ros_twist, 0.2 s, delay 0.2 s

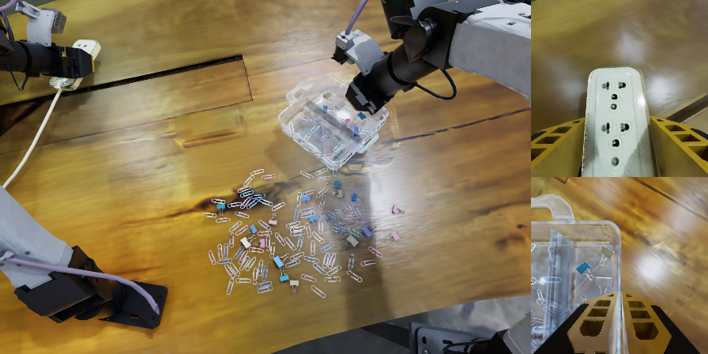R 423 -89 80, 24 35 -91, 79 -61 -2, 2. L 483 547 55, 64 -8 -76, -8 -100 4, 62. Camera 48 -1 563, 36 12 -92, 15 -99 -7

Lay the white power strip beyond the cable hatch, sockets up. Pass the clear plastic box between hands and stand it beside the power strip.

right_twist: {linear: {x: -0.052, y: 0.114, z: 0.002}, angular: {x: 0.02, y: 0.00, z: 0.47}}
right_gripper: {position: 0.000}
left_twist: {linear: {x: 0.038, y: 0.126, z: -0.004}, angular: {x: 0.01, y: 0.00, z: 0.45}}
left_gripper: {position: 0.021}
